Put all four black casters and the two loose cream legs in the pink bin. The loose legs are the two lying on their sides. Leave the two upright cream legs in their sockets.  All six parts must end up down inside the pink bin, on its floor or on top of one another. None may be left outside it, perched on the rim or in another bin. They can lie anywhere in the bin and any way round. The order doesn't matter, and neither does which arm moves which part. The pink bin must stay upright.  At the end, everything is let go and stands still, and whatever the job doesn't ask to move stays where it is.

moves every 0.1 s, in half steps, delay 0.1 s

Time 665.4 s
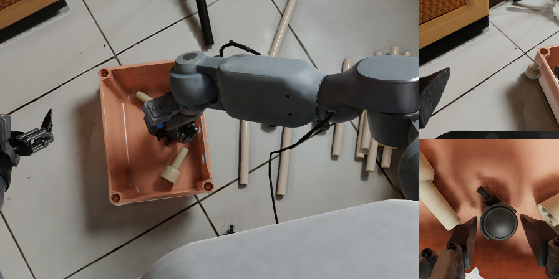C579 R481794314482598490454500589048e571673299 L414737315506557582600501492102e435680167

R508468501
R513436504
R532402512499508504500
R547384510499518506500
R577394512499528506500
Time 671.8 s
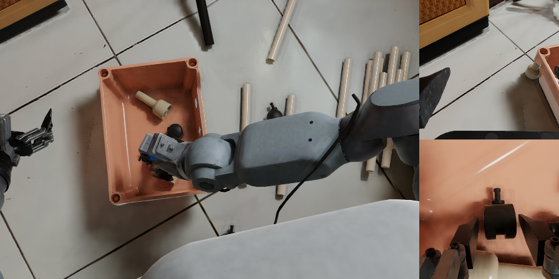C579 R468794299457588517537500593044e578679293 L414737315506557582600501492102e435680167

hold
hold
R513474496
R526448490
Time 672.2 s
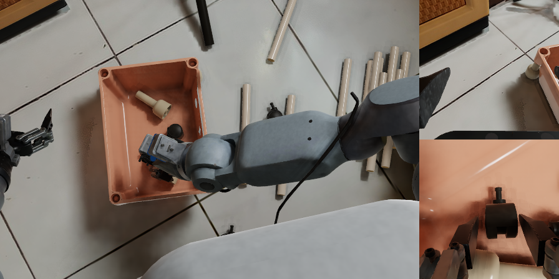C579 R470792299457589518537499593044e581677294 L414737315506557582600501492102e435680167

R549418488500502502500
R561398487498504502500
R586410499498506502500
R594424509500508502500e600436510
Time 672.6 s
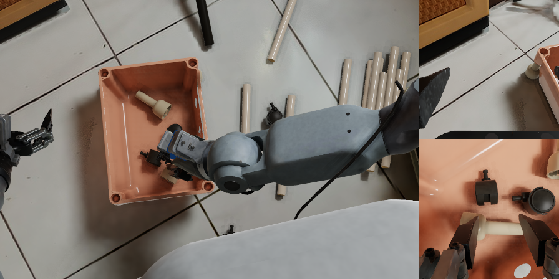C579 R484777298458589518540500592044e597669295 L414737315506557582600501492102e435680167

R613458526498510500507e597434503
R614476531498510500507
R620498542500510498511
R617508541498510498508
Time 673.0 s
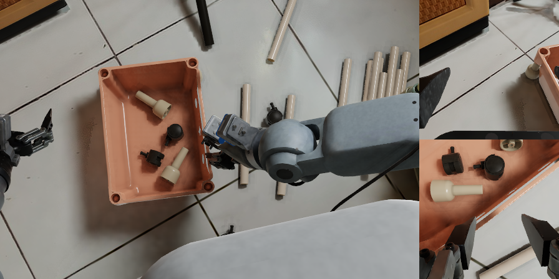C579 R507772305460589521547500588052e615658294 L414737315506557582600501492102e435680167

R619520548498510498508
R618528554500510498505
R616538553500508498500
R612544553500506498500
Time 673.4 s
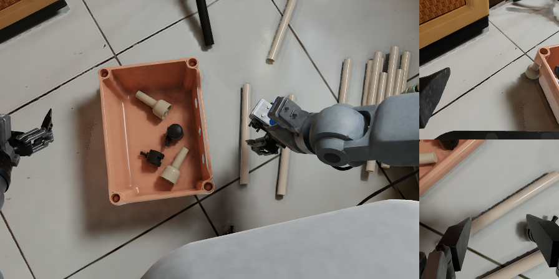C579 R530776315461589522552501585060e626650289 L414737315506557582600501492102e435680167

R584544541e521498475
R558542531e509510481
R525524510
R511510506
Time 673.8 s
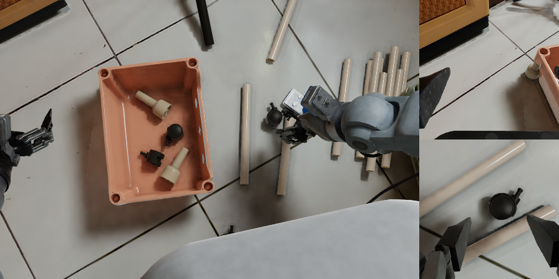C579 R543784321463590523553500585060e629649286 L414737315506557582600501492102e435680167

hold
hold
R491516506
R486530512
R485538514
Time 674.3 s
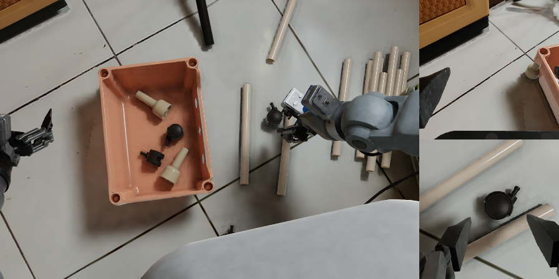C579 R540787322462590523553500585060e627651287 L414737315506557582600501492102e435680167

R489540514
R490536510
R492530509
R497520506500502500491
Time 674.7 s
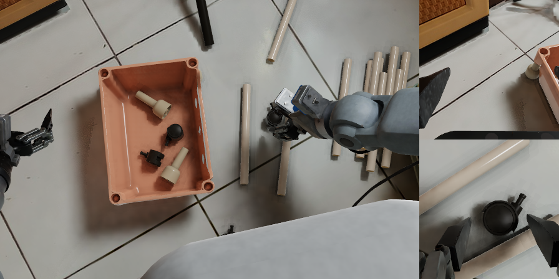C579 R538794324463590523553500585060e623656288 L414737315506557582600501492102e435680167

R497512504500502500491
R500506502500500500460
R498502502500500500460
R500500500500500500460
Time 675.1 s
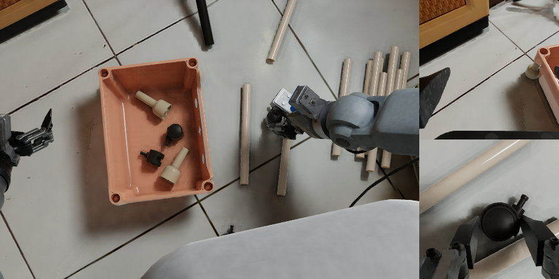C579 R538795324463590523553500585033e621657289 L414737315506557582600501492102e435680167

R500500500500500500467
R500500500500500500467
R500500500500500500467
R498472500
R496444499
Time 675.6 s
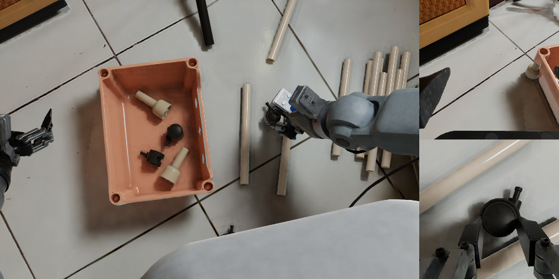C579 R538794324463590523553500585033e622656289 L414737315506557582600501492102e435680167

R470418499500494500490
R442408494500486502490
R404416489501474504490
R387430486501468504490e473500528
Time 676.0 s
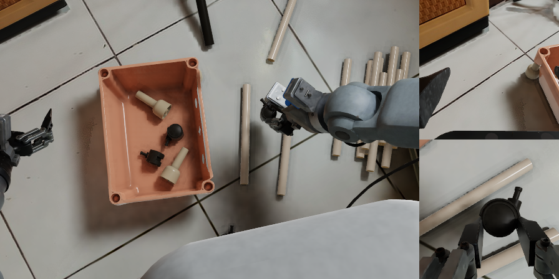C579 R529779323462590520545500589033e623651292 L414737315506557582600501492102e435680167

R372448479499462504490e451512538
R371460481501460504490
R371476485502458502490
R379490484502458500490
